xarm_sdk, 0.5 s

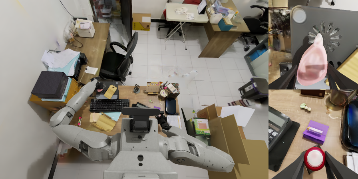R 320 -233 112, 71 9 -69, 14 -99 1, 35. L 595 425 171, 21 1 -98, 11 -99 1, 52. Camera -10 29 1361, 45 1 -89, 3 -100 1
right.set_servo_cartesian([319.9, -233.2, 112.4, 178.8, -46.0, 9.0])
right.set_gripper_position(332)
left.set_servo_cartesian([594.9, 425.0, 171.4, 179.5, -12.1, 6.4])
left.set_gripper_position(493)

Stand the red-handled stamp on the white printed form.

right.set_servo_cartesian([317.7, -231.5, 111.0, 179.0, -46.0, 8.7])
right.set_gripper_position(0)
left.set_servo_cartesian([601.6, 423.3, 148.5, 179.4, -12.2, 6.3])
left.set_gripper_position(161)
